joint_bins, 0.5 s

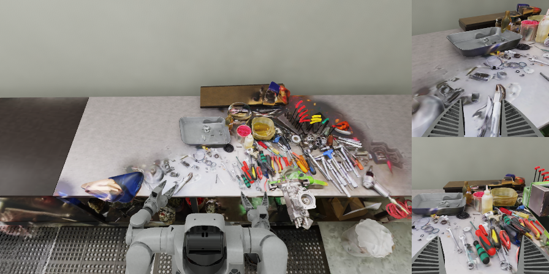R joints -143 5 7 -160 6 1 7, 282 -254 202, 93 1 -37, 0 -100 -2, 119. L joints 107 8 -22 -157 -5 40 -32, 360 223 128, 78 -31 -54, -39 -92 -3, 58. Camera -126 -15 1429, 53 2 -84, 1 -100 -2

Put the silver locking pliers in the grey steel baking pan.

128 128 128 128 128 128 128 252 95 170 130 154 124 149 102 125
